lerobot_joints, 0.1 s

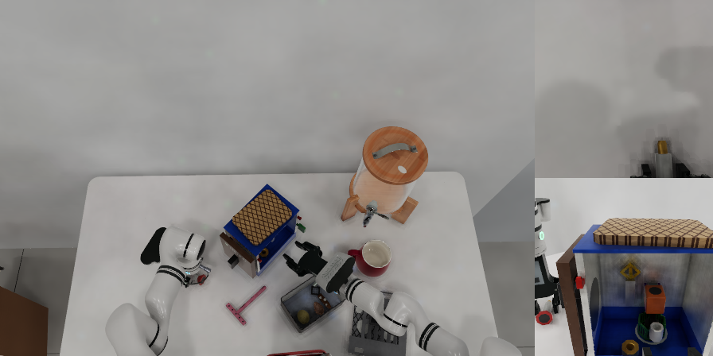R joints 19 99 -140 -77 12 0 28, 429 -41 98, 63 60 -49, 69 -72 1, 40. L joints -55 -107 110 38 -41 -75 -82, 407 242 16, 6 10 -99, 86 -51 0, 31. Camera 55 46 1328, 44 -2 -90, -7 -100 -1
{"right_j1.pos": 18.9, "right_j2.pos": 98.5, "right_j3.pos": -139.6, "right_j4.pos": -77.2, "right_j5.pos": 11.7, "right_j6.pos": 0.2, "right_j7.pos": 27.7, "right_grip.pos": 65, "left_j1.pos": -54.6, "left_j2.pos": -107.3, "left_j3.pos": 109.8, "left_j4.pos": 38.4, "left_j5.pos": -40.9, "left_j6.pos": -74.7, "left_j7.pos": -82.2, "left_grip.pos": 49}

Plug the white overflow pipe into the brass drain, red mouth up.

{"right_j1.pos": 18.9, "right_j2.pos": 98.5, "right_j3.pos": -139.6, "right_j4.pos": -77.2, "right_j5.pos": 11.7, "right_j6.pos": 0.2, "right_j7.pos": 27.7, "right_grip.pos": 66, "left_j1.pos": -54.6, "left_j2.pos": -107.3, "left_j3.pos": 109.8, "left_j4.pos": 38.4, "left_j5.pos": -40.8, "left_j6.pos": -74.6, "left_j7.pos": -82.2, "left_grip.pos": 42}
